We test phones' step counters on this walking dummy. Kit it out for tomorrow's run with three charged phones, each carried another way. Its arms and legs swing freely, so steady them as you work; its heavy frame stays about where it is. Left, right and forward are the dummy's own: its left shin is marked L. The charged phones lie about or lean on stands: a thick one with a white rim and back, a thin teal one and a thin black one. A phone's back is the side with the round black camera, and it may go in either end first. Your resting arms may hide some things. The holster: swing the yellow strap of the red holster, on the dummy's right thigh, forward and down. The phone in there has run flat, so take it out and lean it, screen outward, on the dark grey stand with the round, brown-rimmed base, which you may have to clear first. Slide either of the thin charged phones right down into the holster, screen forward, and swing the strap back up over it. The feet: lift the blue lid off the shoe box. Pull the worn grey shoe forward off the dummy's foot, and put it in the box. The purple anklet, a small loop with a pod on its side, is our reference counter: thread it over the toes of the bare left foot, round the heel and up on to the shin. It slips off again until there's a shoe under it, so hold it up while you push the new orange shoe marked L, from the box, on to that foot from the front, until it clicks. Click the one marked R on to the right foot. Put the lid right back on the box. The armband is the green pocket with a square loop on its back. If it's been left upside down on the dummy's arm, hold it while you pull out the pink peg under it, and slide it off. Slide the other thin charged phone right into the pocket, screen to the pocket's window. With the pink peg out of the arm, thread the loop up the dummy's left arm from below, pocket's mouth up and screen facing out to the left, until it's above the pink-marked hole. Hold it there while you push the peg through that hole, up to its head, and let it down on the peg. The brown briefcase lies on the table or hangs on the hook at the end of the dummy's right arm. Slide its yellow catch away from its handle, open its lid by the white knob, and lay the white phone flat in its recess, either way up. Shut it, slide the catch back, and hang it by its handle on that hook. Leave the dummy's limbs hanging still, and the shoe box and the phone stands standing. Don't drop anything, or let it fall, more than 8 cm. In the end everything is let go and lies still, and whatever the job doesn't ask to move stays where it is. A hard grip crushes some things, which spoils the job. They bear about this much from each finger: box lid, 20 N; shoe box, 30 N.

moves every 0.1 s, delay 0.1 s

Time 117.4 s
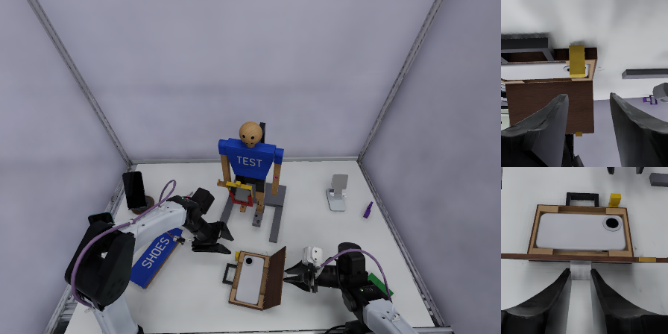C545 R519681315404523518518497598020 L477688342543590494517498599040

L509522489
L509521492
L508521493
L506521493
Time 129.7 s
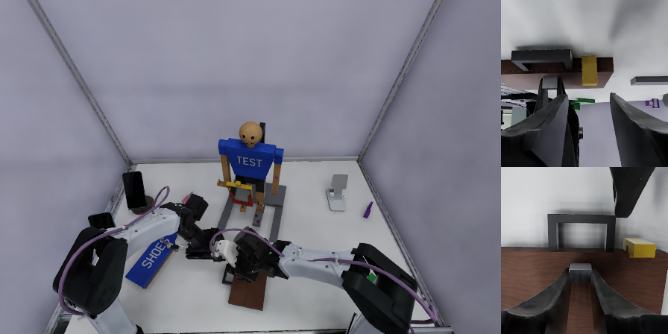C545 R484699321442581509516500599020 L471690337543590493515501599040

R511458509499505502490 L470492496504513501540
R520459514500508506490 L476492493505518502538
R525461521502510509490 L479491495506520502512
R525464526505511512490 L479492498507521503508
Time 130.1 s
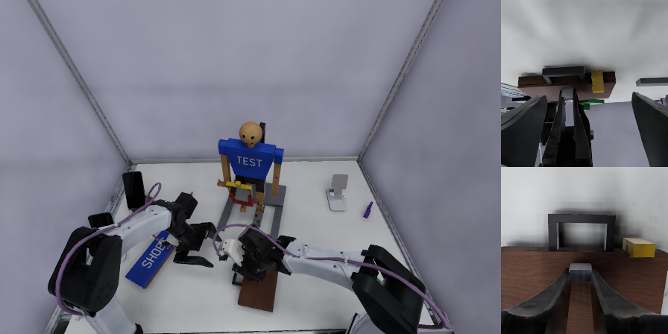C545 R495698321452587508522503598020 L464689336542590491524499597086

R509466523507507514490 L482496498505516503500
R504465525509506515490 L480500497504516504500
R505466528510506515490 L478502496503517505500
R513466532510507515490 L476501498504518506500
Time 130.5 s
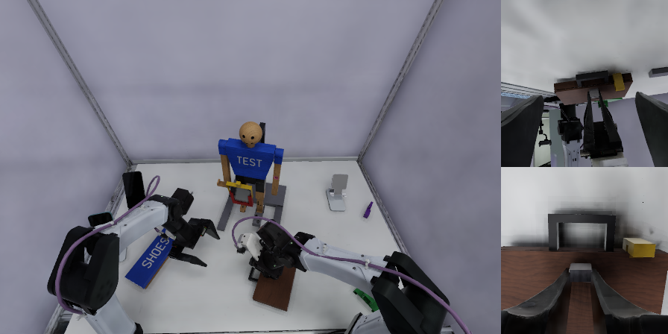C545 R507698323456589511532504595020 L461687337541591489538494592090

R505466530510505516490 L479501499504515506500
R505466530511504516490 L479500498504516506500
R505467529511504516490 L477501497504516506500
R512467532511505516490 L475501499504518506500
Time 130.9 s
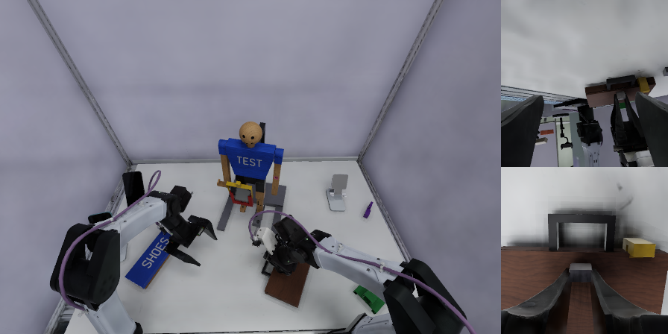C545 R519698327458589516541503591020 L457686337537592488550491586090

R506467531512504515490 L477501499503515505500
R506467532513503514490 L477501499503516506500
R507468532513503514490 L477501498504516506500
R514468534513505514490 L475500498504518506500
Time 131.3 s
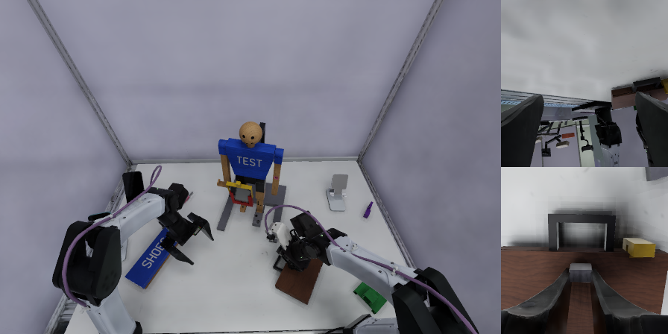C545 R529697330459589519549504587020 L453686337534593486561489579090

R510468534514504514490 L478500498503515505500
R511469534514503513490 L477500498503515506500
R511469535515502512490 L476500498503516506500
R518469538515504512490 L474499498504518506500
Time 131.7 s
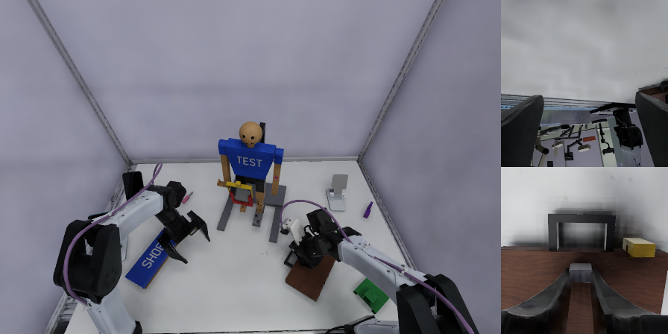C545 R539697333460589523557504582020 L450686337530594486571488570090

R513469537515503511490 L477499499503515505500
R513469537516503510490 L477500499503516506500
R515469539516503510490 L476500498503517506500
R522469543517505510490 L474500499504519506500
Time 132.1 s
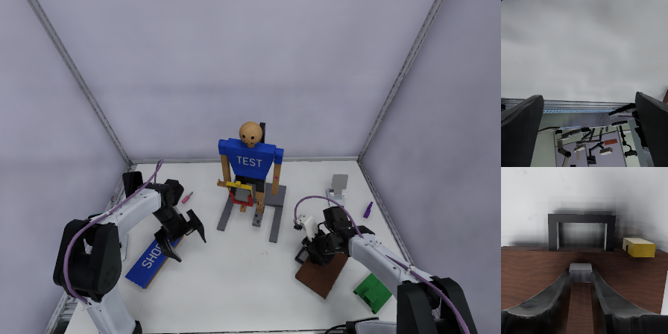C545 R549697336462589526564505577020 L446686337527595486579487559090

R518469542516504509490 L477499499503515506500
R519470544517503508490 L476499499503515506500
R521470546516503507490 L476499499503516506500
R530470549517505507490 L474499500503518506500
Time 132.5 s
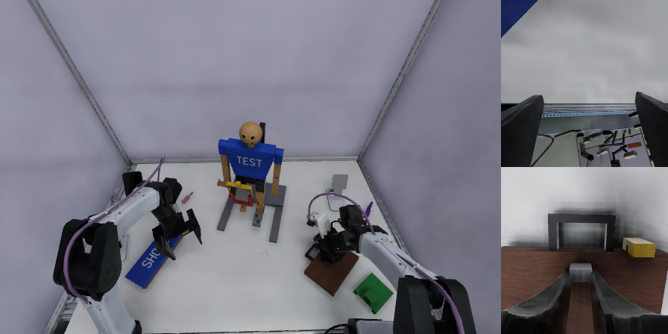C545 R558697338463588529569505572020 L442685337523596486587486548090

R525470546517504506490 L477499500503515505500
R526471545517504505490 L476499500503516506500
R527471545517504505490 L475499499503517506500
R535470549517506505490 L473498500504518506500
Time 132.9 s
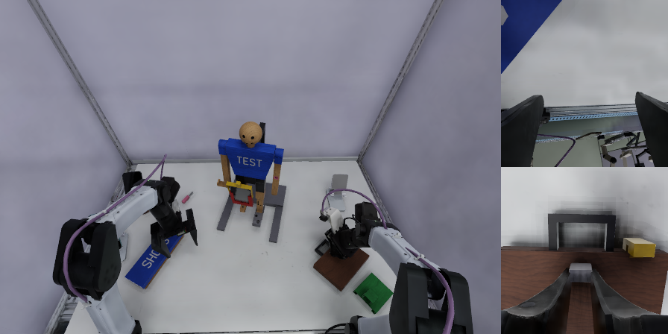C545 R568697342464587533575506566020 L438685338519597487593487535090

R530471546517505503490 L477497500503515505500
R530477545516505502490 L474496501504518506500
R530484544516505502490 L470495502505522507500
R525483543516504502490 L474495502505518506500
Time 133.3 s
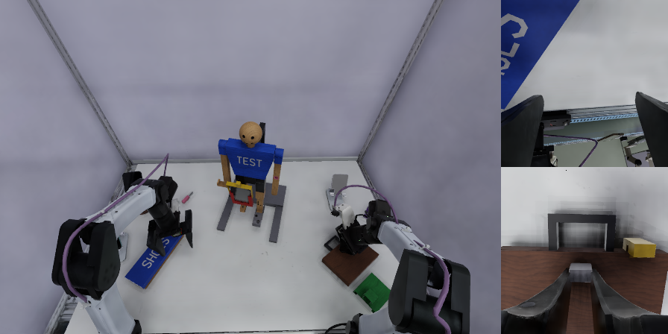C545 R577697346466587536579506561020 L433686338515598487597488522090

R520491540516503502490 L470495502506520506500
R511498534515501501490 L469494502506523507500
R507501531514501501490 L465493503508527507500
R505503528512501502490 L464491503509528507500
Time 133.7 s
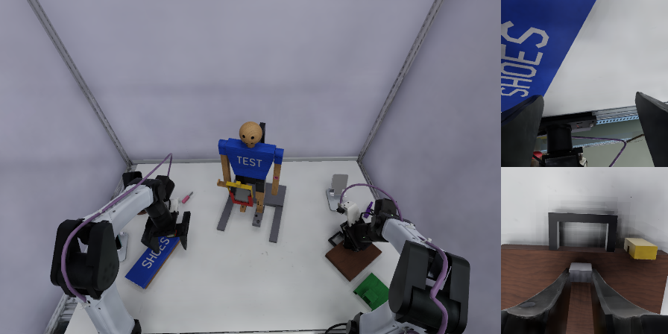C545 R582699350467585540580503559020 L428686338511599488599489504090

R503501524510501503490 L470491502508522506500
R503501523509501502490 L472491501507520506500
R503500522509501502490 L475493500507518506500
R503500522509501502490 L476495500506517506500
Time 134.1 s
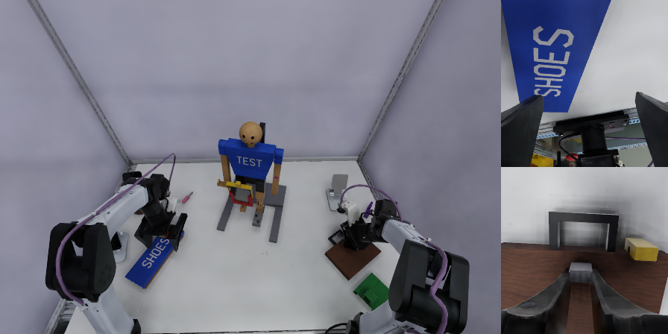C545 R582699351467584542580502559020 L421685339506599492598492484090

R503500523509501502490 L477495500506516506500
R503500522509501502490 L478495501506514505500
R503500522509501502490 L479495500506513505500
R503500522509501502490 L479495500505513505500
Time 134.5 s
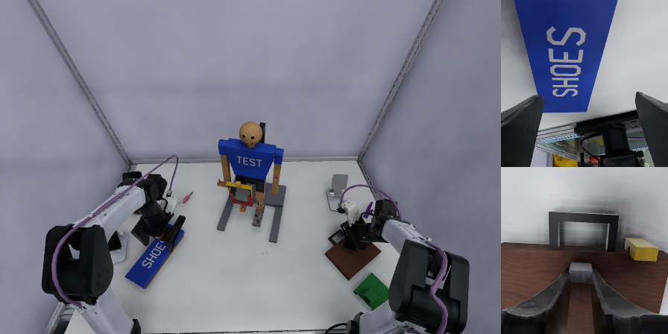C545 R582699351467584542580502559020 L418684339504600494596495471090

R503500522509501502490 L481495500505512505500
R503501522509501502490 L484495500504509505500
R503500522509501502490 L486496499504506504500
R503500522509501502521 L488496498503504504500
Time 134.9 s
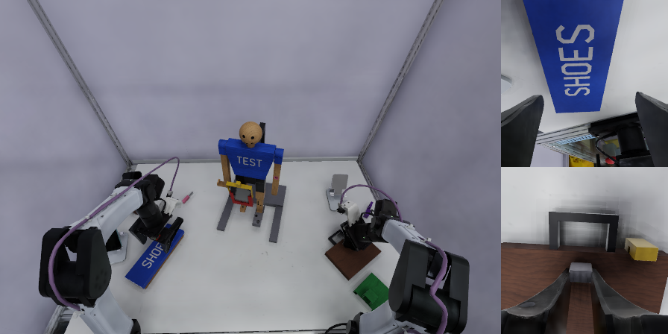C545 R582699351467584542580502559020 L415684339502600496593496463090

R503500522509501502521 L489496498503502504500
R503501522509501502518 L490496498503502504500
R506501522508502500500 L490496498503502504500
R507501521508502500500 L491496499502501503500
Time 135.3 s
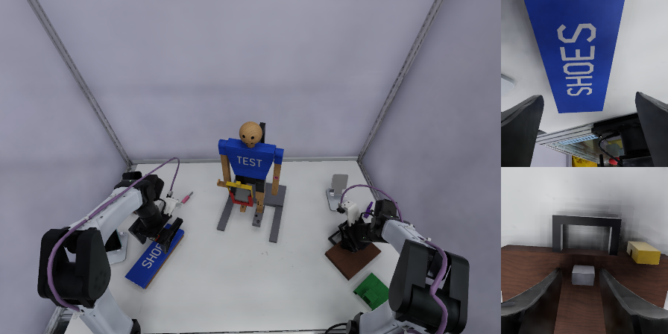C545 R581699351465583542580503560039 L414684339502600497592497461090

R507501521508502500500 L493497500
R507501521508502500500 L496500501
R507501521508502500500 L499501500
R507501521508502500500
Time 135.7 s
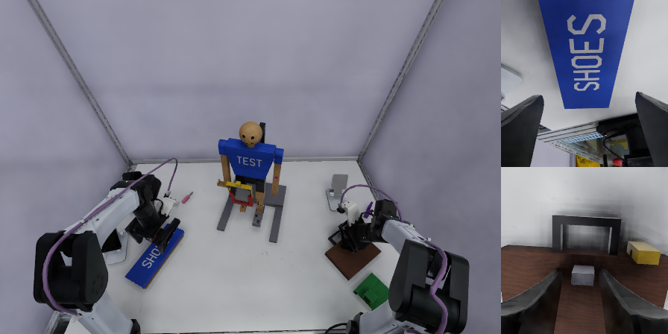C545 R581699351465583542580503560039 L412683338499600498592500461090

R506501521508502500500
R507501521508502500500
R507501521508502500500
R507501521508502500500
R506501521508502500500
R507501521508502500500
R507501521508502500500
R507501521508502500500
R506501521508502500500
R506501521508502500500
R506501521508502500500
R500500500500500500500 L500500500
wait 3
R500500502
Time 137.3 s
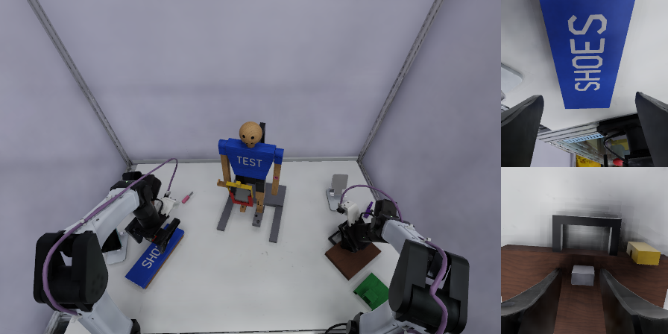C545 R581699351465583542580503560039 L412683339499600499592500460090

R500500502
R500500502
R500500502
R500500502
R500500502
R500500502
R501500502
R501500502
R500500502
R500500502
R500500502
R500500502
R500500502
R500500502
R500499502
R500500502
R500500502
hold
R500500501500500500500
R500500500
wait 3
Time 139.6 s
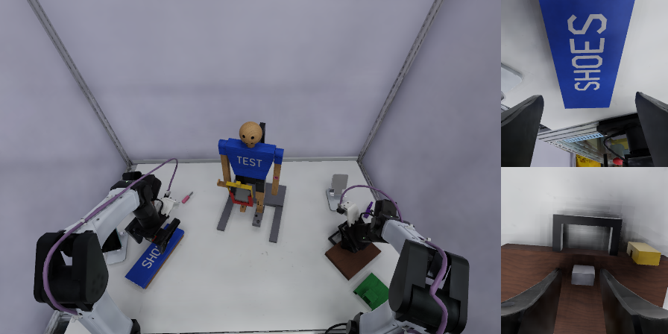C545 R581699351465583542579502561039 L412683338499600498592500460090

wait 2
L500512500
L501522501501501500500
L501529501
L501532500
L501528501
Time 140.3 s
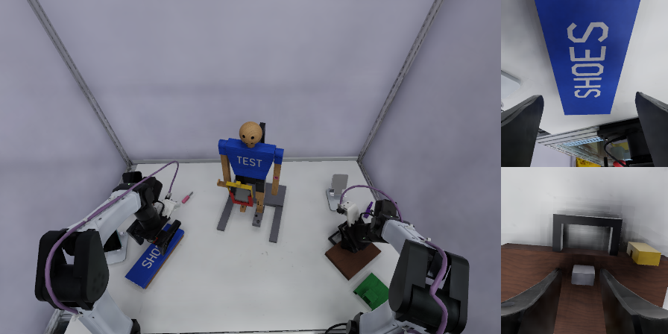C545 R581699351465583542579502562039 L412687338499600498592500460090

L501523503
L501520502
L501517501
L501517499
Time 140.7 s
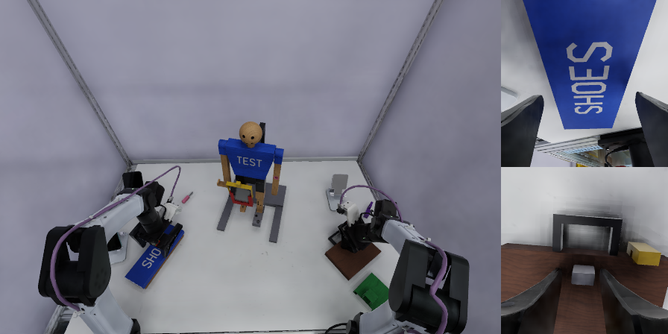C545 R581699351465583542579502562039 L412692339499600498592500460090

L501516499
L501517498
L501516498
L501514497
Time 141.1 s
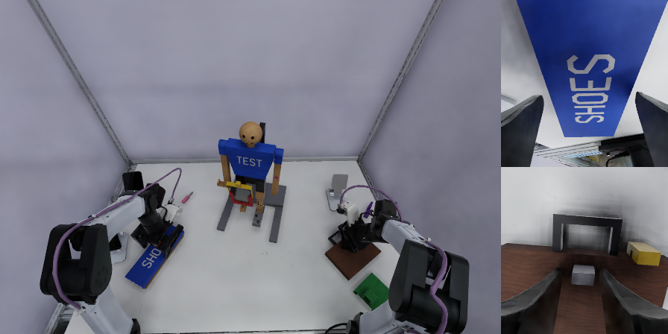C545 R581699351465583542579502562039 L412695339499600499592500460090

L501510497
L501508497
L501508497
L500507496
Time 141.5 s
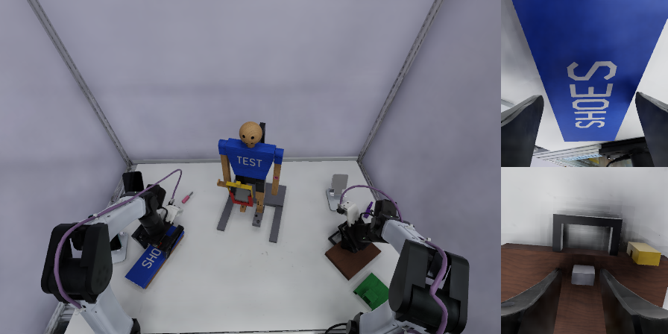C545 R581699351465583542579502562039 L412696340499600499592501460090

L500506496
L500504498
hold
hold
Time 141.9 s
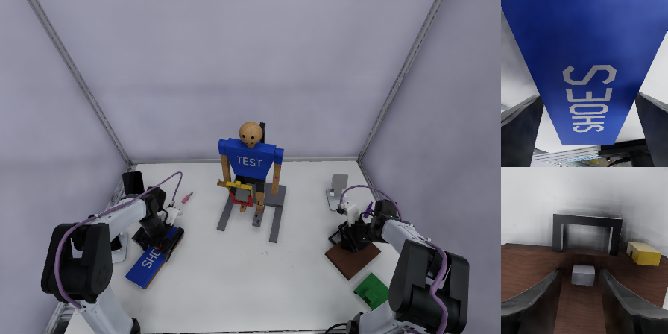C545 R581699351465583542579502562039 L412698338499600499592500460090

hold
L500500499499501500495
L500499499499501500495
L500499499499501500493
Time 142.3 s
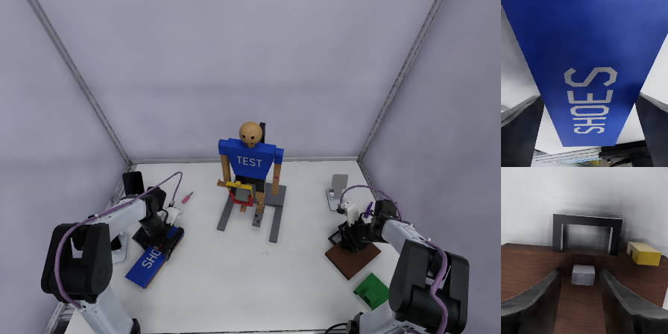C545 R581699351465583542579502562039 L412698339499600499592501460087

L500499499499500500493
L500499499499500500493
L500499499499500500493
L500499499499500500493
